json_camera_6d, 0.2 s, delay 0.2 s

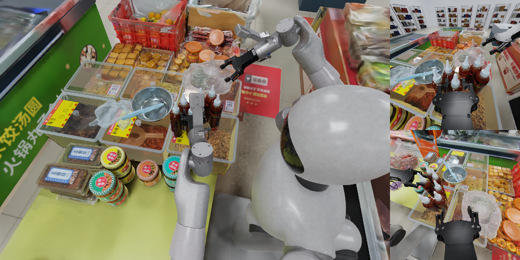R 127 -235 861, -80 42 43, -16 -83 53, 71. L -12 -67 791, -13 -59 79, 99 -11 9, 44. Camera 992, 1 -55 -84
{"right": {"position": [0.127, -0.235, 0.861], "rotation": [-0.578, -0.353, -0.736, -0.162, -0.834, 0.527], "gripper": 0.071}, "left": {"position": [-0.012, -0.067, 0.791], "rotation": [-0.037, -0.798, -0.602, 0.990, -0.110, 0.085], "gripper": 0.044}}

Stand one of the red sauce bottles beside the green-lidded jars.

{"right": {"position": [0.127, -0.235, 0.861], "rotation": [-0.578, -0.353, -0.736, -0.162, -0.834, 0.527], "gripper": 0.071}, "left": {"position": [-0.011, -0.069, 0.793], "rotation": [-0.035, -0.798, -0.602, 0.992, -0.103, 0.079], "gripper": 0.015}}
